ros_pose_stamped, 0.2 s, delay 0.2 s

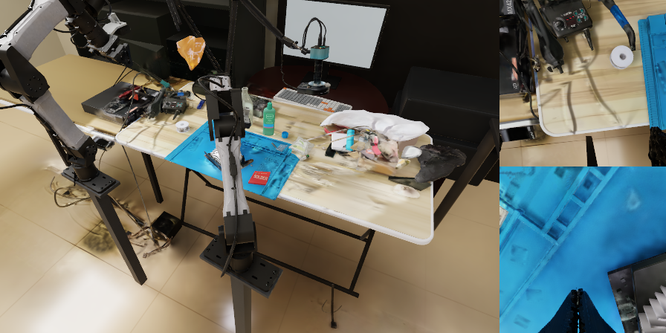R 406 15 43, 16 2 -99, -73 -67 -13, 3. L 276 349 317, 49 0 -87, -2 -100 -1, 94. Camera -328 -538 702, 64 39 -66, 52 -85 0
right_pose: {position: {x: 0.4057, y: 0.0148, z: 0.0428}, orientation: {x: -0.910, y: 0.407, z: -0.071, w: 0.040}}
right_gripper: {position: 0.0034}
left_pose: {position: {x: 0.2761, y: 0.3494, z: 0.3172}, orientation: {x: -0.967, y: 0.013, z: -0.256, w: 0.002}}
left_gripper: {position: 0.0936}

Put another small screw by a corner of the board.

right_pose: {position: {x: 0.4080, y: 0.0141, z: 0.0510}, orientation: {x: -0.910, y: 0.403, z: -0.086, w: 0.040}}
right_gripper: {position: 0.0000}
left_pose: {position: {x: 0.2760, y: 0.3493, z: 0.3173}, orientation: {x: -0.966, y: 0.013, z: -0.257, w: 0.002}}
left_gripper: {position: 0.0937}
